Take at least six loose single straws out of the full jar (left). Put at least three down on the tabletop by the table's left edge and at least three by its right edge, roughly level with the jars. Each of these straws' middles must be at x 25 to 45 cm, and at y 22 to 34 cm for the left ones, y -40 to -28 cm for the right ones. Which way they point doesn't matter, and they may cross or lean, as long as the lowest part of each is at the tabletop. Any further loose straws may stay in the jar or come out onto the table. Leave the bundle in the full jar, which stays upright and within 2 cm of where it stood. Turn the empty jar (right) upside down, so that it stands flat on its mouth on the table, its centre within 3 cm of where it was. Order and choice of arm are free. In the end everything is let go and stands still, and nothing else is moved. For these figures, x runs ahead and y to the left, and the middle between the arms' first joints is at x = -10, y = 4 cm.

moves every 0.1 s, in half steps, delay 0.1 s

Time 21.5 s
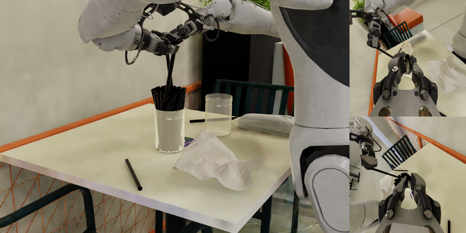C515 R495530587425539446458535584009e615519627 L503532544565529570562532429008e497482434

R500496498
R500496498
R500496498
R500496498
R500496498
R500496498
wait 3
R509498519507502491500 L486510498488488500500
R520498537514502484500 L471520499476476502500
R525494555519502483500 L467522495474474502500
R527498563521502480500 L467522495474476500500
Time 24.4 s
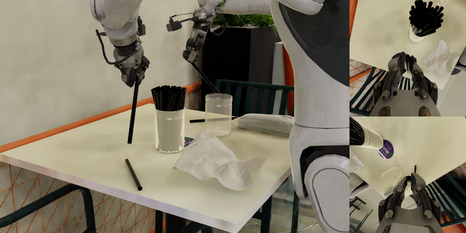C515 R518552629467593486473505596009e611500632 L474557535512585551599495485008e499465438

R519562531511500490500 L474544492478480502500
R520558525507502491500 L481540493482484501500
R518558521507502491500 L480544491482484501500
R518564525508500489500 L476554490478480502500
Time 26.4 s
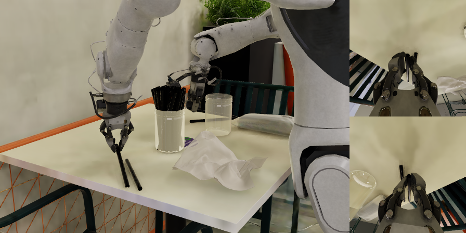C515 R522602641483599502473494596009e598512625 L460606529497600507595501530008e493488472

R502520500 L501520508
R502518500 L501518508
R502516500 L501516508
R502516500 L501516508
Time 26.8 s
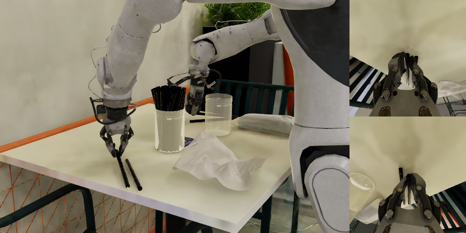C515 R521605641483599502473494596009e596513623 L460609530497600507595501530008e494491474

R502516500 L501516508
R502512502 L501512508
R502508502502500498514 L501506506502500500514
R502504502502500498506 L501502506502500500505
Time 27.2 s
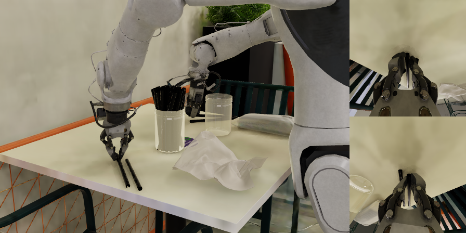C515 R521607641483599502473494596010e595514622 L460612530497600507595501530010e494493475

R504504501 L501500504
R505502503
R505502503
R505502503
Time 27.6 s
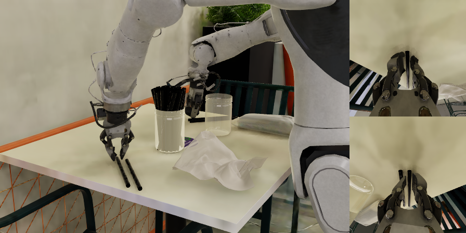C515 R521607641484599502473494596015e595514622 L460612531497600507595501530013e495493475

R505502503
R505502503
hold
hold
hold
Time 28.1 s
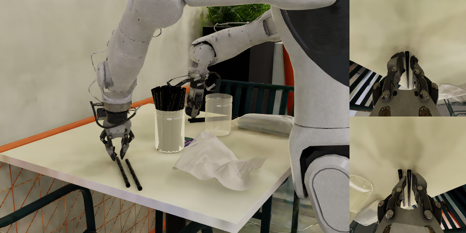C515 R522607641484599502473493596015e596514623 L460612531497600508595501530013e494493474

hold
R500482500497498505500 L500474502510508500500
R500460498493498507500 L500446502523516502500
R495434495486496512500 L500430498529520503500
R490418489483494517500 L508430497531522501500
R487420482481494521500 L516438497531522501500
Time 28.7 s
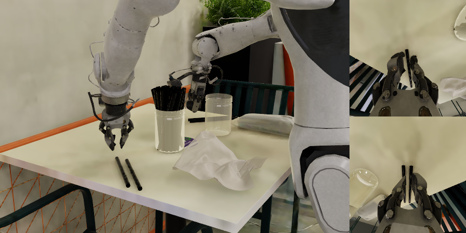C515 R522599640479598495471499596015e601511626 L460602533497597524598498518013e493486464

R487426472481494521500 L518444497529522503500
R485438460479492522500 L526452498529522503500e506492426
R485442458479492522500 L528456497531520501500e508500428
R487448456479492522500 L533460501532520499500
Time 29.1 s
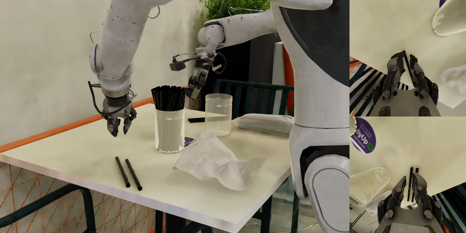C515 R520586634466592480466507594015e609508630 L463592534501589545600499501013e493482451

R486450454479492522500e531510505 L535464500531522501500
R486454452479494520500e527514502 L535466500531522503500
R485454448479494520500 L536468498531520501500
R485458444479492522500 L538472498531520501500
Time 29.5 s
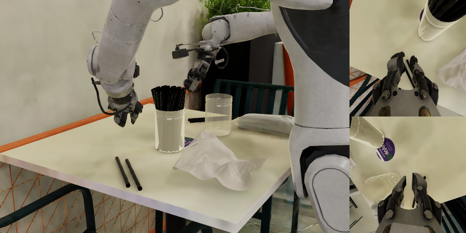C515 R518576624455582465459516590015e615509631 L469584537508577564599502485013e495483440

R484460442479492522500 L538472498531522501500
R486464439479492520500 L538470498531522501500
R485466436479492520500 L536470498529520501500
R485470432479492520500 L534472498529520501500
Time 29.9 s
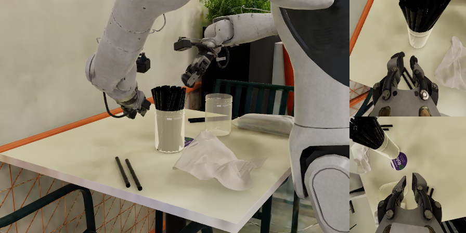C515 R515569612446569451452522585015e618511631 L477577538519561577595509470013e497485435

R484472430479492520500 L534474498529520501500
R489482455488496512500 L518486497518510501500e504518489
R489486459489496510500 L516486497516510501500e505518491
R486482454486496514500 L520480499519514503500
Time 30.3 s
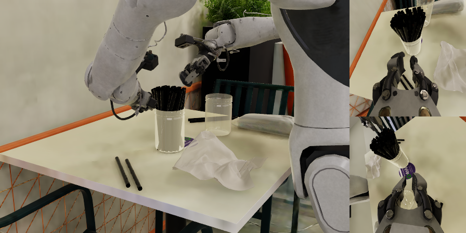C515 R513564602441557442446526580015e619513630 L484572539528547584591516461013e497488433

R490482449486494514500e500526490 L518484499518512501500
R495490470493496507500e499520492 L508492499510506500500
R492490477493498505500 L508494501506506501500
R492490477493498507500 L511490502511506502500
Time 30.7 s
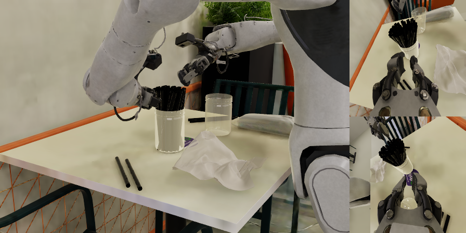C515 R511562594439548437442527577015e619517629 L487569539534538586587521456013e498490433

R493490473493496507500 L511492502510506500500
R494490477493496505500 L510496498506506501500
R493490481495498505500 L506494501506504501500
R493492485495500505500 L506494501506504501500
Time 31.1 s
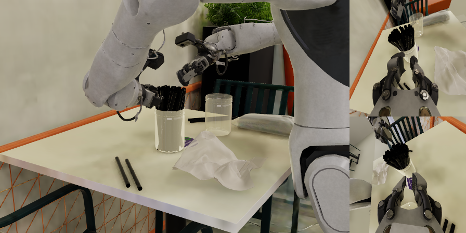C515 R510561590439543434439528574015e619518629 L489567540537533587585524454013e497491434

R496492487495498505500 L508496501506504501500
R495492485497498505500 L506494501506504501500
R494492489 L504496501
R495494493
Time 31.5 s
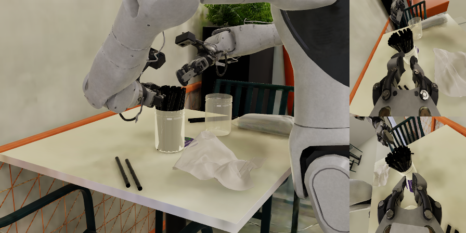C515 R510560588438540432438529573015e619519628 L490565540540530587584527453013e497491434

R495494497
R498496498
R498496500
R498496500
R498496500
R498496500
R498496500
hold
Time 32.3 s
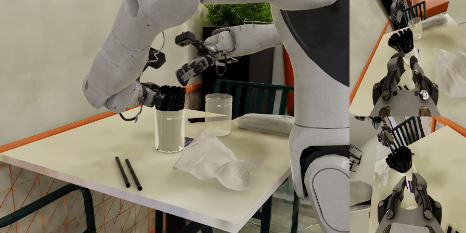C515 R509560587438540432438529573015e618519628 L490565540540530587584527453013e497491434

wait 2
R488508486496498499500 L513504516500494500500
R480516475495498497500 L524508533500488500500
R471524462495498493500 L537510542502486498500
R471528462495498493500 L537512542500484498500
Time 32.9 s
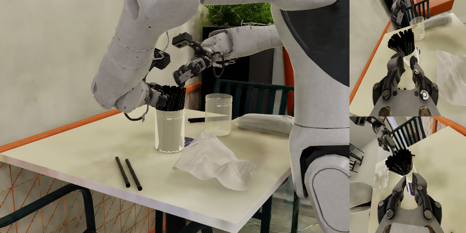C515 R506561584439539431438531572015e615521627 L493566545534530589586528458013e497492434

R472524466495496495500 L534510537500486498500
R477518473 L528506532502494498500
R482514479 L519508527
R487512482 L512508524
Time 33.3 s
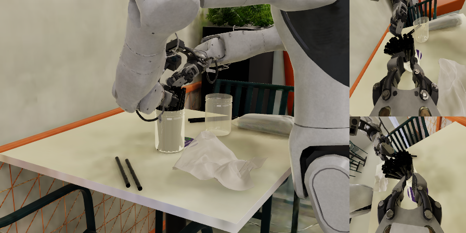C515 R501565577441539429437534570015e608523624 L498568552527529592589527465013e497494435

R490512486 L507506519
R492510487 L505506515500498500500e500512502
R492510489 L504504513e502512502
R494510489 L504504512
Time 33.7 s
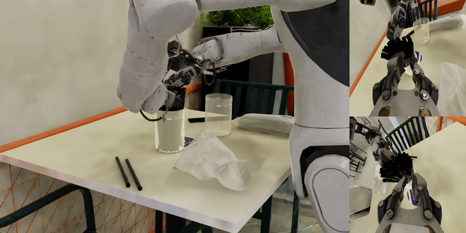C515 R499566575441538429437534570015e606524622 L500569556527529592590527465013e497496438

R494510489 L504504512
R494510491 L504506512500498500500
R495506495500500498495 L501504506500498500495
R500504498500500498495 L500502502500498498495
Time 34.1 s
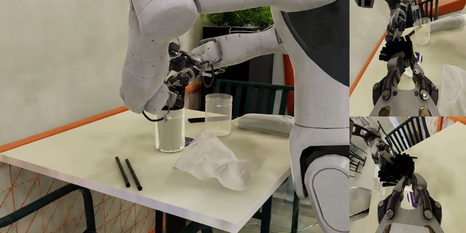C515 R498567573441539429437534570014e605525621 L500570558526529592590528466012e496497439

R500504498500500498493 L500500500500500498494
R500502500500500498495 L500500500500500500495
R500502500500500498495 L500500500500500500495
R500502500500500500495 L500500500500500500495
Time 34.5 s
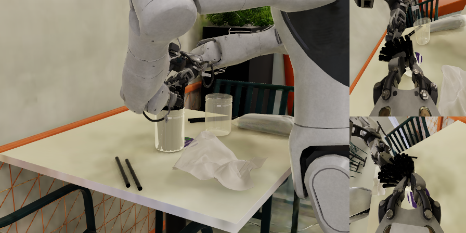C515 R498567573442539429438535570009e605525621 L500570558526529592590527466008e496497439

R500504498500500500495 L500500500500500500504
R502504498500500500504
R502502498
hold
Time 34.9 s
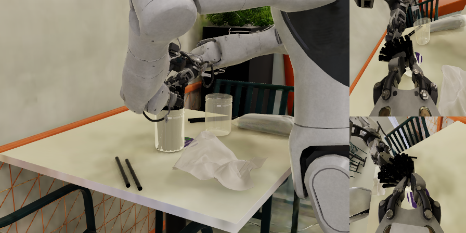C515 R498568573441539429438535570009e605525621 L500570558526529592590527466008e496497439

hold
R493474507 L508472497
R484448515 L513444492
R470414525 L518408489
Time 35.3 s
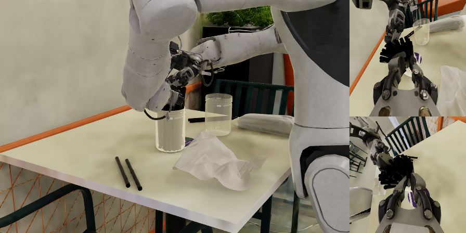C515 R497565573442539428438536570009e604524622 L502567558526530592590527466008e497495437

R465396532 L524392486
R461386535 L528382487
R461388535 L528384485
R461390535e463466496 L528382485e536476437
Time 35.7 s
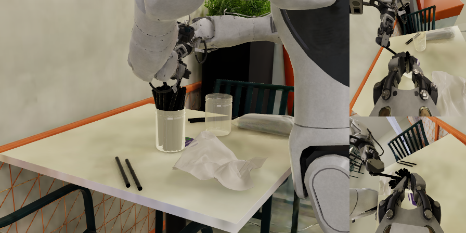C515 R491546579442539428438536569009e599516624 L507547555526530592590526466008e501487426

R461388535e458466491 L528382485e537484441
R473428521 L517426491
R487472508 L506472497
hold
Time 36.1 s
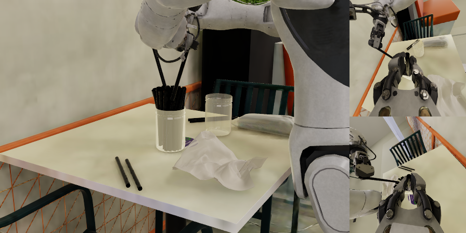C515 R486529583442538429437535570009e594510623 L511530553526529592590527466008e506484418

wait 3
R512508524509504492500 L477514496488492498500
R524514547516506487500 L454526491475484496500
R533512564520506485500 L446524491473482496500
R533512565520508485500 L446520493477482496500
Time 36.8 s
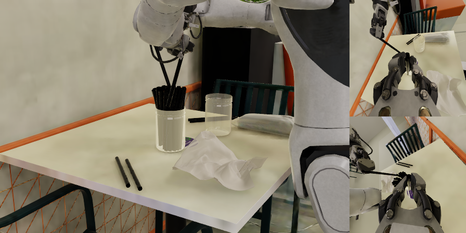C515 R489531589443547433442534574009e596509625 L505534552521539590593521469008e506483417

R527508554516506487500 L457516495481486497500
R529510554518506487500 L459518495481488497500
R532514560520508487500 L455520495479486497500
R530512556518506489500 L459518497482488499500
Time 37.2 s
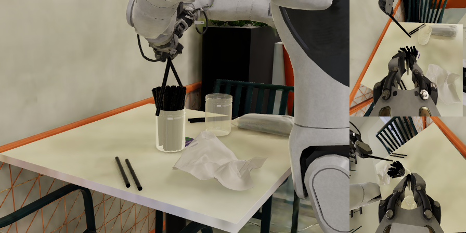C515 R495534601445562443449529581009e599505627 L496539549513553584596514477008e505481418

R529514552518506487500 L459518497481488497500
R532520558520506485500 L455522495477486496500
R531518556518506487500 L457518497479486497500
R529524554516508487500 L461520496482488499500
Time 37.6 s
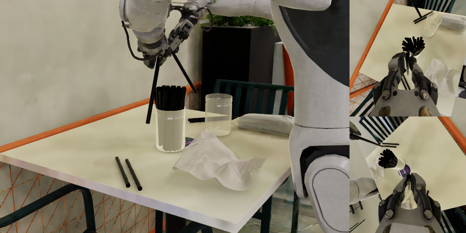C515 R501538611450574454455523586009e602502629 L488544547507565576599508485008e503480422

R531530556518508487500 L459526495479486497500
R531532554518506487500 L459528495481486497500
R531534550516506487500 L458532493481486497500e486506525
R531540550516506487500 L458538491477486496500e485508529
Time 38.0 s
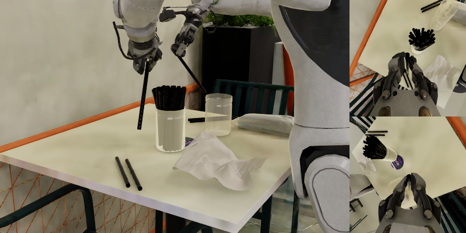C515 R507545622456583466461516591009e605500630 L479549544501575567600504494008e501478426

R532542549516506487500e511484506 L463536494479486495500
R532548547514506488500e511484506 L463538494481486497500
R530550548516506487500 L460544490479486497500
R530550544514506488500 L464548488479486495500
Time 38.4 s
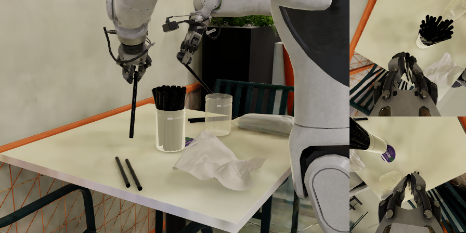C515 R512554631462590478466509594009e607499631 L472556541497584555600501503008e498479432

R527552538513506490500 L464554488479486495500
R529558540513506490500 L463560486477486496500
R528556536511504490500 L465560485477486496500
R526558534511504490500 L465562487479486495500
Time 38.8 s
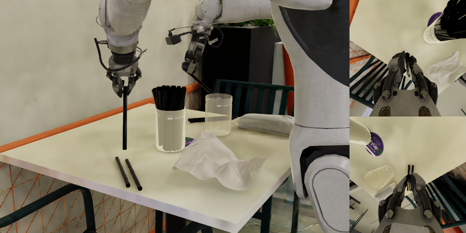C515 R517565639468594488470502595009e607500631 L464567538495591541599500513008e495480441

R524560535511504490500 L465568485479486495500
R523562531511504490500 L467570483477486496500e490534548
R516564524509504492500 L471572486479488497500e494540548
R511566516507504493500 L475572496485488496500
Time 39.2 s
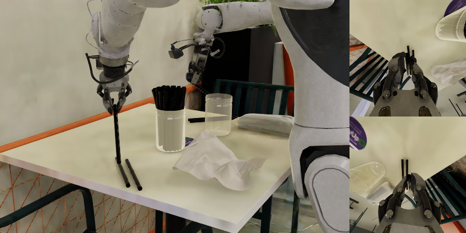C515 R522576645474596496472496596009e607503631 L458579534494596526597500523008e493485450

R508570513505502493500 L477574496485490496500
R505544507 L485548494489494498500
R502544502 L492550499493496497500
R494556501 L489562506494496499500
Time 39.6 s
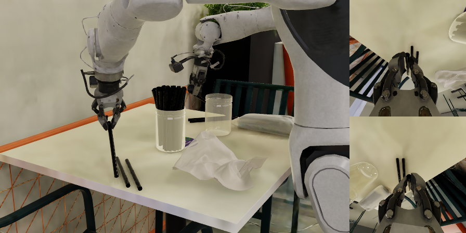C515 R522587648477597500473494596009e604507629 L454590533495598518596500528008e493491459

R496568499502500498500 L493574505494496499500
R500548498 L496552503
R499536496 L498544500
R496534499 L499540504
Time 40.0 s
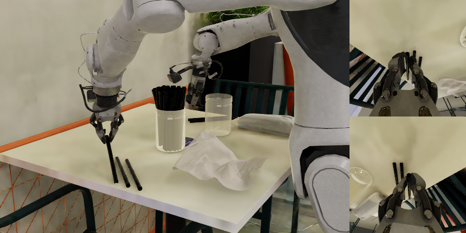C515 R521597648477597500473493596009e600511626 L452600534495599515595500530008e494497466

R498536498 L501540504
R498530498 L501534504
R500524498 L501528504
R500518498 L502524502
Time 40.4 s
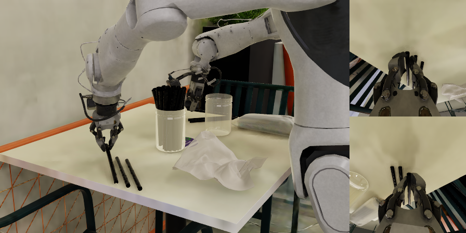C515 R520603647477597500473493596009e597513624 L452607535495599515595500530008e495501469

R500516498 L502520502e507522507
R500514498 L502520502e508522509
R500516498 L503518506
R498516498 L503518506
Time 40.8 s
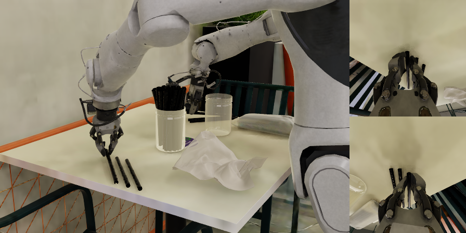C515 R520606647477597500474493596009e595514622 L451610535495599514595501530008e496504471

R500510500 L503512504
R500504500500500500514 L502506502500500500514
R500500500500500500506 L500504502500500500506
hold
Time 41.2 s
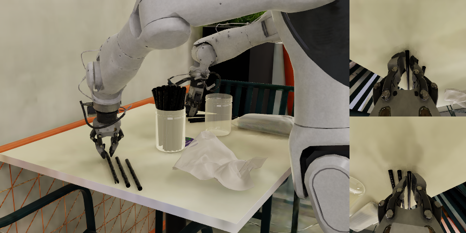C515 R520608647477597500473493596014e594515621 L452612536495599515595500531014e496505472

L502502502
L502502502
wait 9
R500472500494504501500 L502470502500502500500
R500444498488508504500 L503438506500504500500
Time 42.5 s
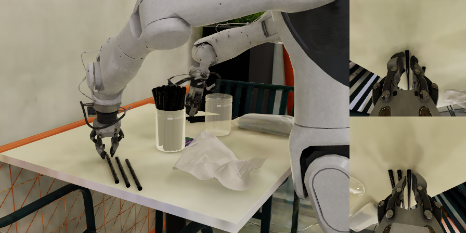C515 R520607647478597500474494596015e595515622 L452612536495599514595500530014e496504471

R502416502481514507500 L502402514502506500500
R510404498473518509500 L507384519504508501500
R512424500475516510506 L512396524504508501506
R514448500481514509506 L516416526502508502506
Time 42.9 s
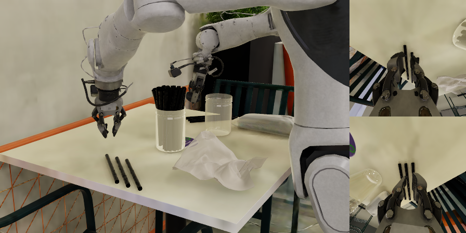C515 R521591646473596487483508598015e601510627 L454594538496599515597500526015e493496467

R519462495481512505500 L518428525502508502500e496480488
R513474496487508504500 L511450516e498492490
R514478498488508504500 L516452522502504500506
R517476493483510505500 L525448526500506500506
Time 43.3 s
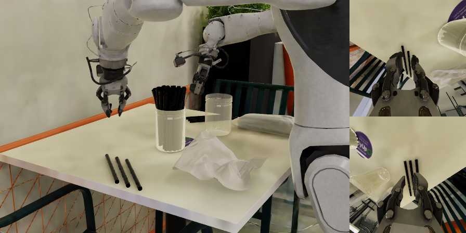C515 R524584645469592479490519598020e607509629 L457582543496599516598500521020e493491465

R522474496481512505500 L527434538504508501500
R516484499488508504500 L521454527502506500500
R516486497488508504509 L522458525502506500506
R519482493483512505509 L530450532502506500506
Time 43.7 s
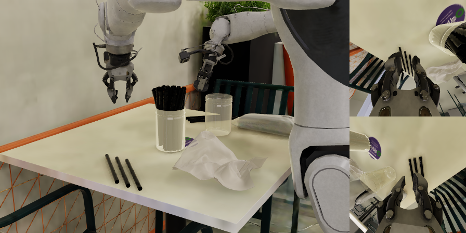C515 R527579644464589471496530595021e613508631 L462573548497598517599500517026e493487466

R528480495481514505505 L535438541502508502500
R520488497488508504500 L523458531502506502500
R518488497488508504505 L527466530502506500506
R519484491483510505505 L536464535500506500506
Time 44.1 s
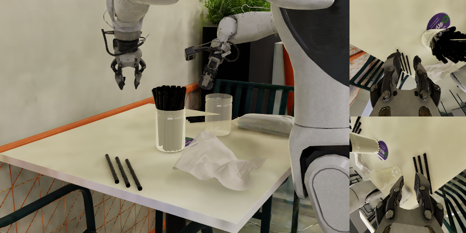C515 R531576642459584464502540592029e619508632 L467564554498598518599500513031e493483468

R528482495481514505500 L546452547502508502500
R520490497488508502500 L532466533502506502500
R518490497488508504505 L536478533502506500500
R519484493483512505505 L545484539502506500500
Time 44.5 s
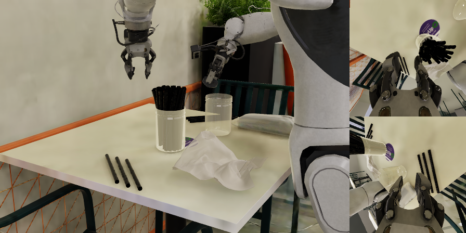C515 R534572641454578458507550586034e625508632 L474558561498598519600500509036e494481473

R528484497481514505500 L557480549502508500500
R518488497487508504500 L538484532
R518488497488508504505 L540494532
R521484492483510505505 L547502539500502502500
